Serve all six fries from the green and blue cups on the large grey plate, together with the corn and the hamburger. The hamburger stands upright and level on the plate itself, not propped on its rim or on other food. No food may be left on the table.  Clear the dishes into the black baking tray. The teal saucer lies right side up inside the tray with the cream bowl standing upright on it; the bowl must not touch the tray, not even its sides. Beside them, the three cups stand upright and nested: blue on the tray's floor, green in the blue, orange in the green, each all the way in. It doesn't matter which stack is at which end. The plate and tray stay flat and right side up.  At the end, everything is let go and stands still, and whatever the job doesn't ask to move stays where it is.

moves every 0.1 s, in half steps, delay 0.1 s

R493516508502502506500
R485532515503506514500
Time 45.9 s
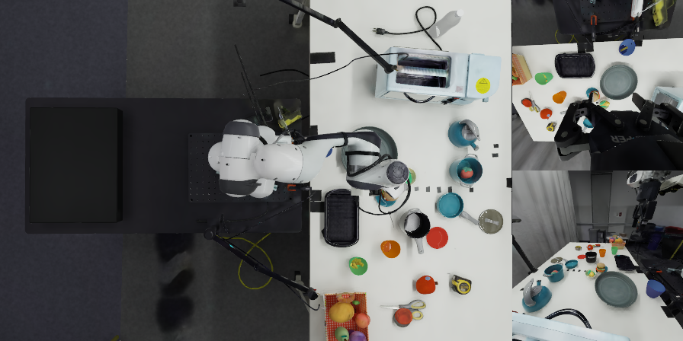C589 R609913254504600498503502600088e491818266

R474556526506510525500
R467574536508514531500
R465584546510516535500
R464586550511518537500
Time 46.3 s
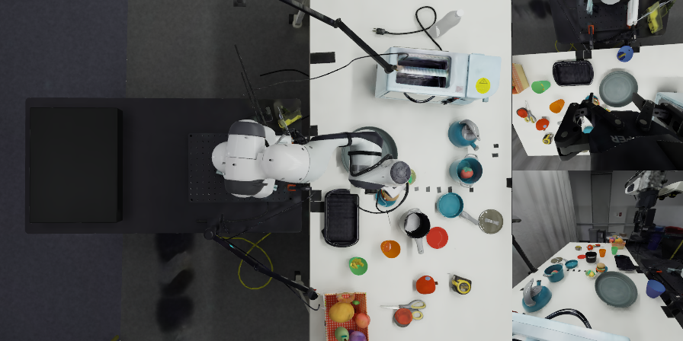C589 R605922257491600501507500600088e497817265

R464586550511520537500
R464584550511520537500
R466582548511520539500
R468580550509518539500
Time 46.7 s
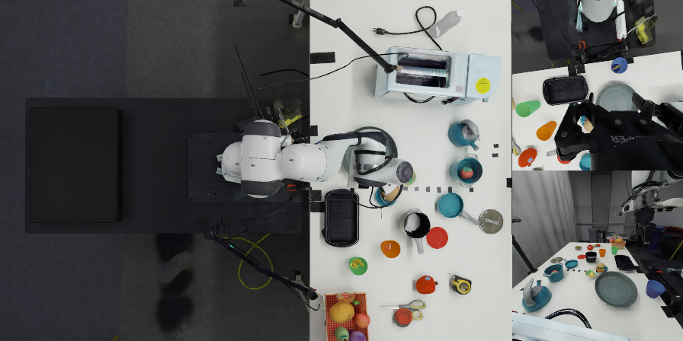C589 R598935262474596507516497599088e508817265

R470578550509518539500
R472578550509518539500
R474578550509520539500
R474578548509520539500
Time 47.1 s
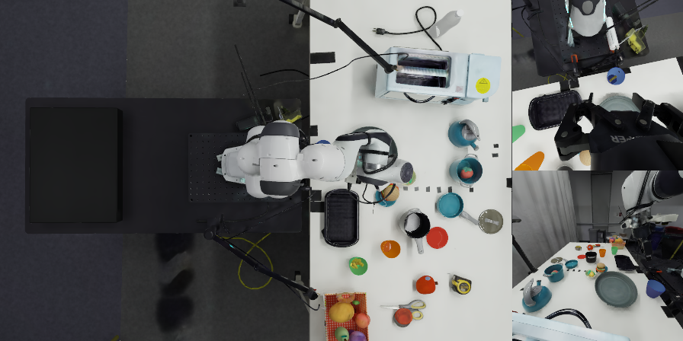C589 R591948268458590514524496597088e522818265

R474578548509520539500
R474578548509520541500
R476574548509518539500
R483566545508516535500
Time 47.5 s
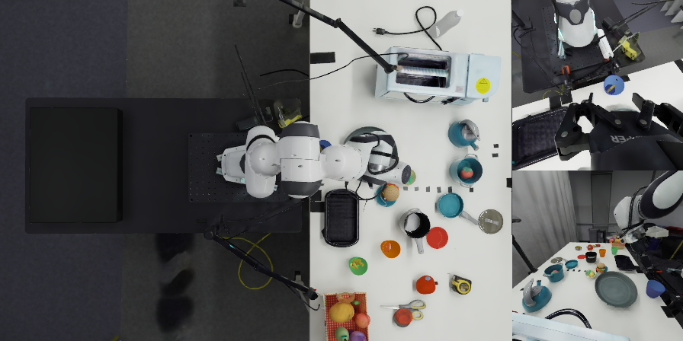C589 R586960274444580522532497595088e537822265

R487556539506514529500
R496534530505512520500
R498524526505510516500
R500516524503510514500
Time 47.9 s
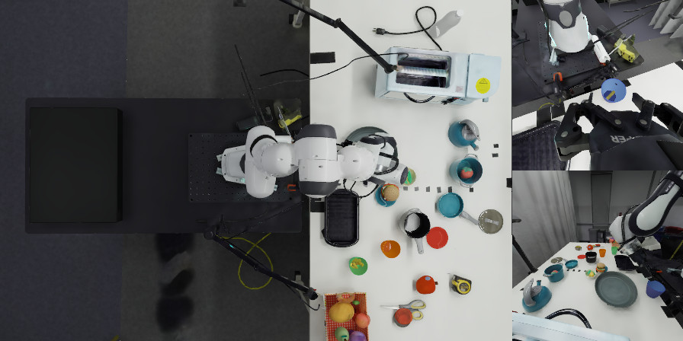C589 R583968277436572527537498593088e548827265

R500514524503510514500
R500514522503508514500
R501514520503508512500
R501512520501508512500
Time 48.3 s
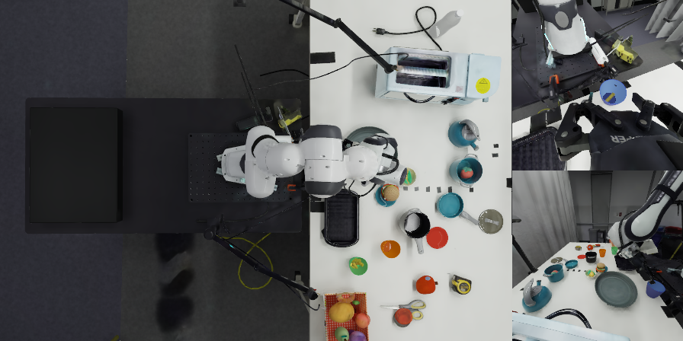C589 R581971279433568529539499592088e553830265

R501512520501508510500
R501510520501508510500
R503504518501508508500
R505500516502506506500
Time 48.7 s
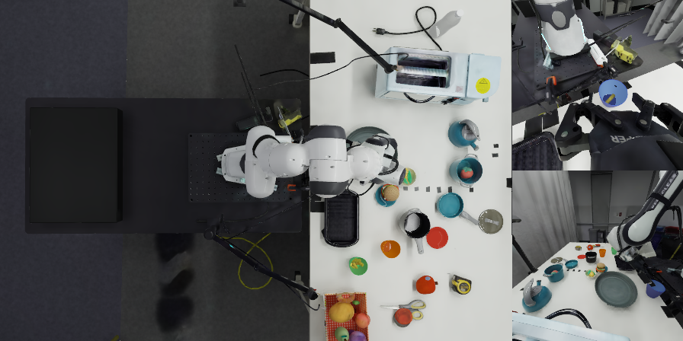C589 R580974280431566530540499592088e556832265

R507496513502506506500
R507494513502506504500
R507492513500506504500
R507492511500506504500
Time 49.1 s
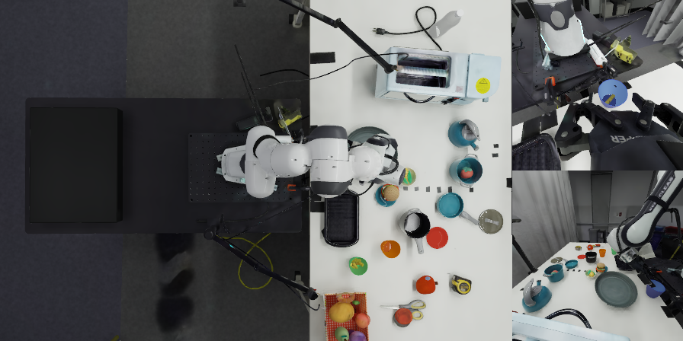C589 R580974280431565531541500591088e557833265

R505494508
R504496506
hold
hold
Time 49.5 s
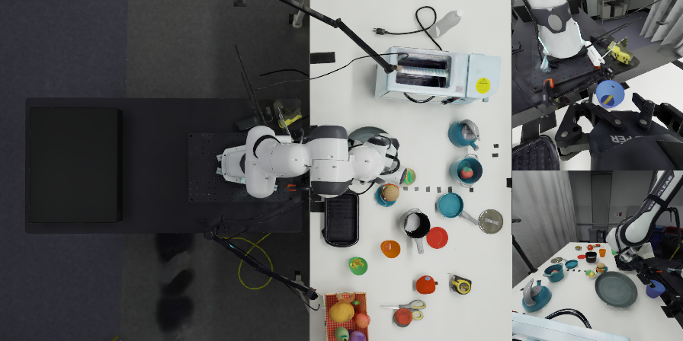C589 R581973282431564532542500591088e557833265

hold
hold
hold
hold
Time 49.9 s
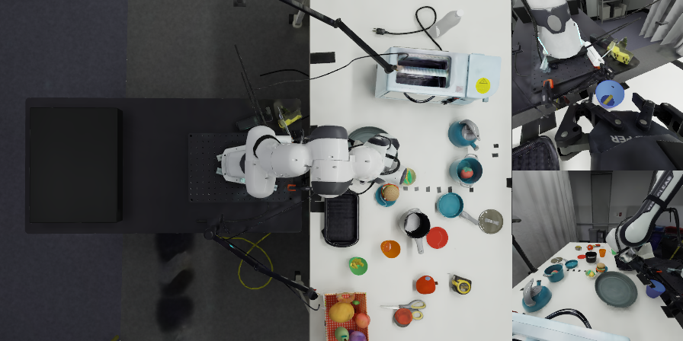C589 R581973282430564533543500590088e557833264

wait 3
R498510500
R496520500
R488534503
R481548507
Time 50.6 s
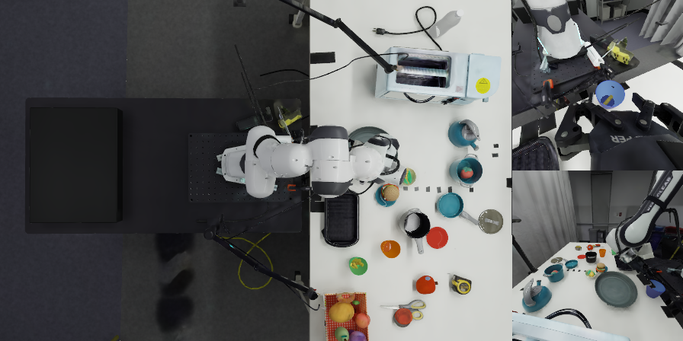C589 R580974282430563533543501590088e558834264

R469548514
R459544519
R459532517
R463520511500498494500
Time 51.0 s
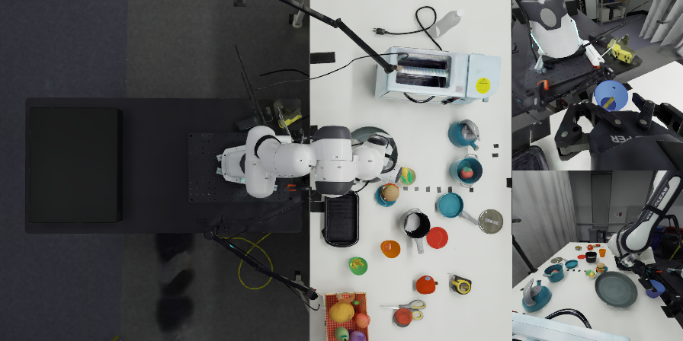C589 R576980284429562533543502590088e560836265

R476512504501498492500
R486508501501498492500
R490506499501498492500
R492504499501498492500
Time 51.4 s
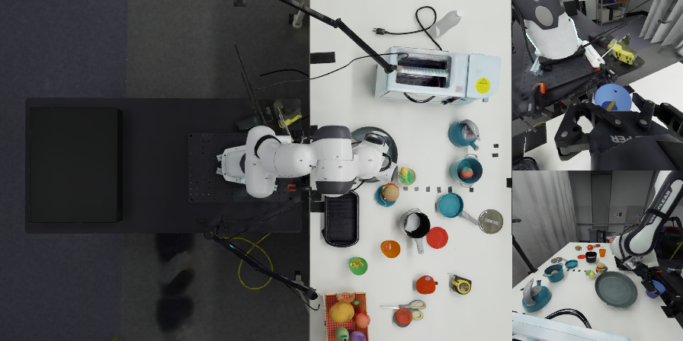C589 R574981285429562533543502590088e561836265

R492504499501498492500
R492504499501496492500
R492502499501496492460
R494498500500498494460
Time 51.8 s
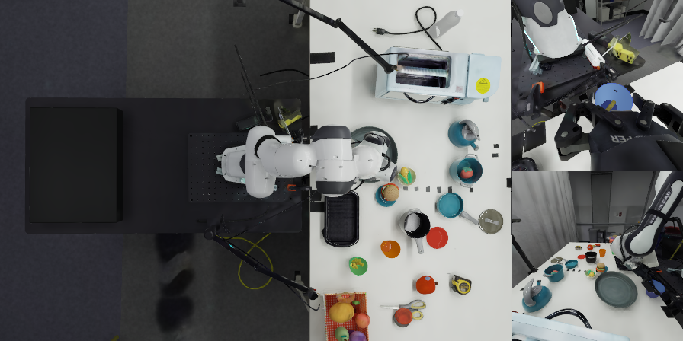C589 R574982285430563533543501590086e560835265

R498494500500498496460
R500494500500500498460
R500496498500500500460
R500500498500500500460
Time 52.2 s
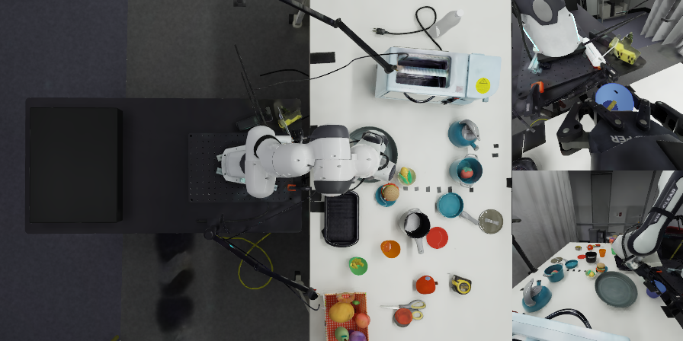C589 R573981285431564533542500591078e559834265

hold
R500504496
R502502498
hold
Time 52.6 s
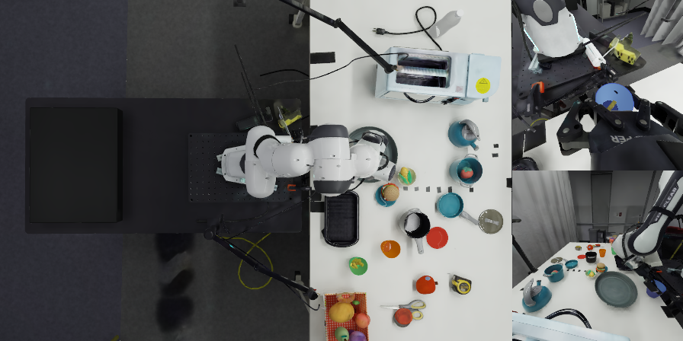C589 R573981285431565533542500591078e558834266

R502482500
R502460500
R502422500
R498386500
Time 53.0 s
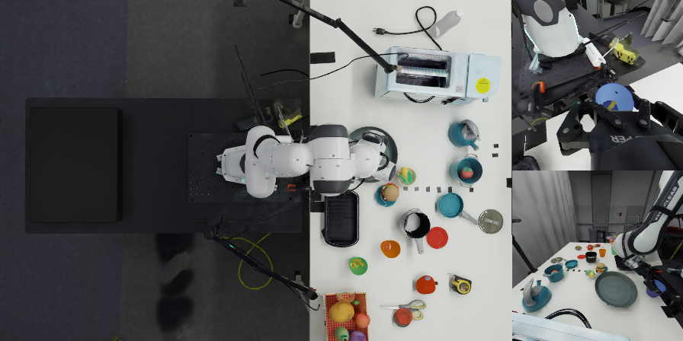C589 R574979285431565533542499591078e556832266

R496400500
R492428495
R488462495494500504490
R486484493494500506490
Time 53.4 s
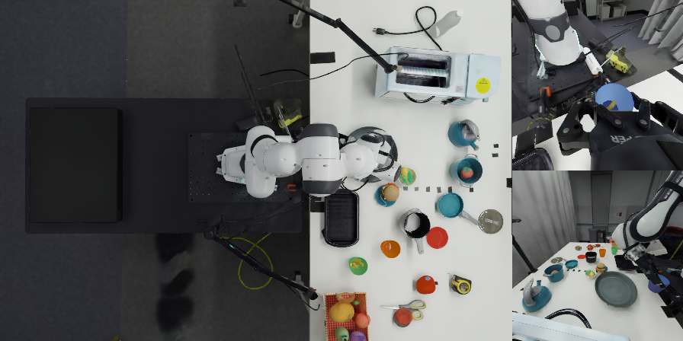C589 R575967286432565534542496591078e549828265

R486492493494500506490
R491494491494500506490
R493494491496500506490
R497494492
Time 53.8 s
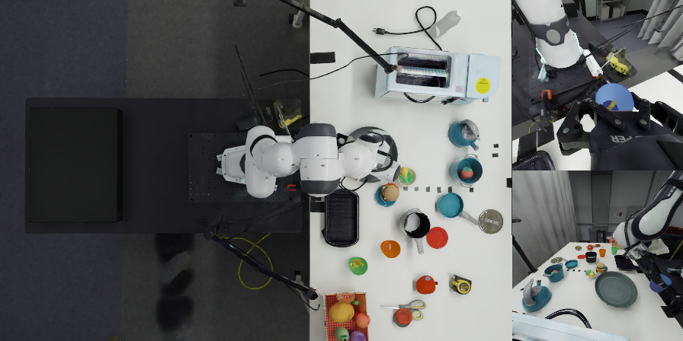C589 R573967286431564534543498590078e548827265

R501494492
R502496494
R504496496
R506498498
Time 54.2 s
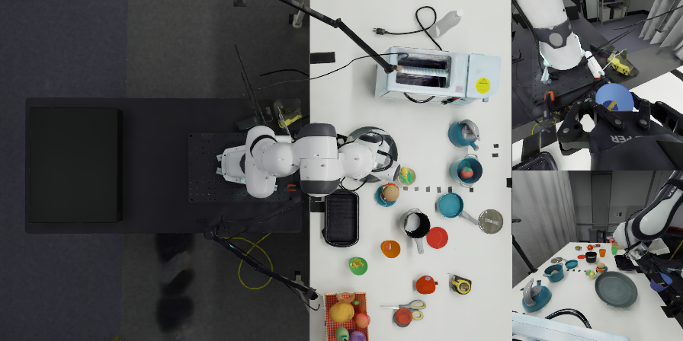C589 R573966285430564533543500591078e548827265

R506498498
R504500498
hold
hold
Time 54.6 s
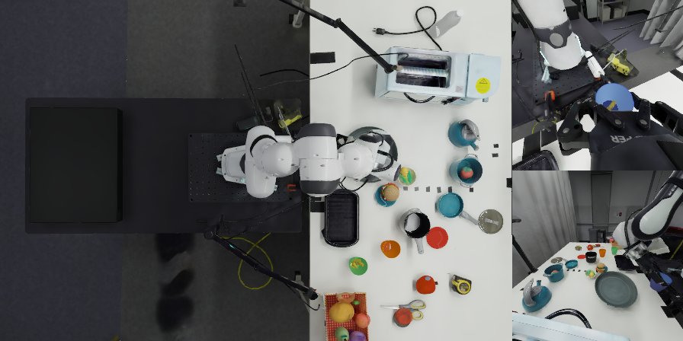C589 R573966285431564533542500591078e548827265

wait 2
R512504499502490494490
R524506498507482486490
R538508499512468479490
R550512502516460473490
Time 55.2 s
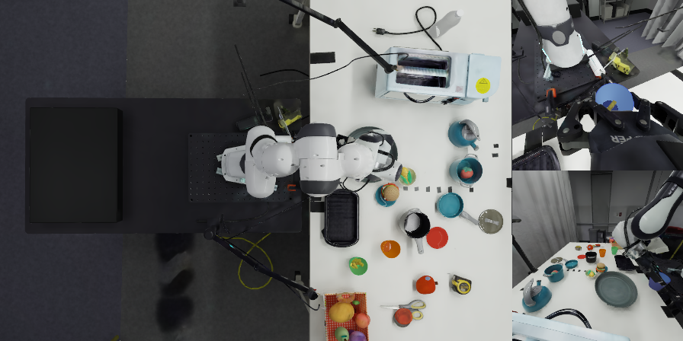C589 R575966284431566530537497593078e548827266

R556516504516454467490
R558520506519450465490
R558520506519450465490
R558520506519448465490
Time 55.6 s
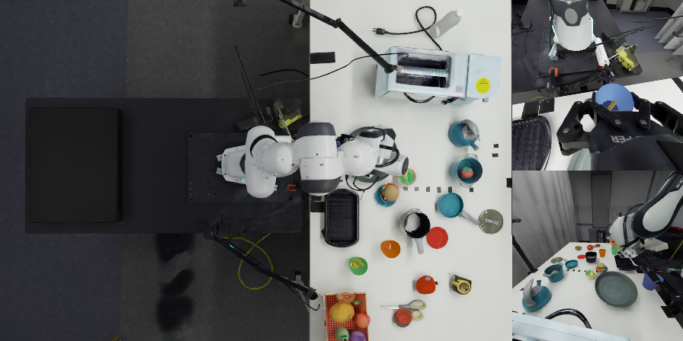C589 R583967283436574521516486598078e547827267

R560518506519450465490
R560518506519448463490
R560516506519448463490
R558516506519448463490
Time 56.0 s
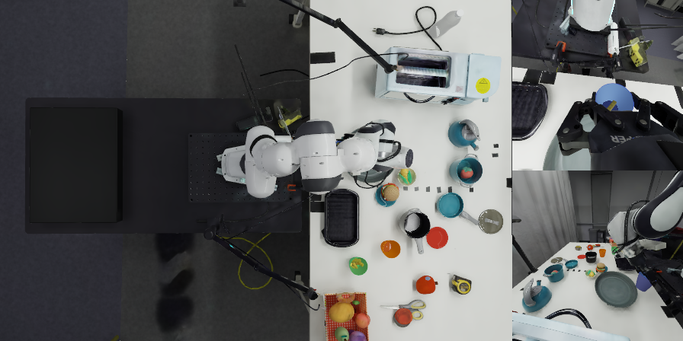C589 R592969282444582513490478597078e547827267

R558514508519448465490
R556514508519448465490
R556514508519448465490
R556514508519448465490
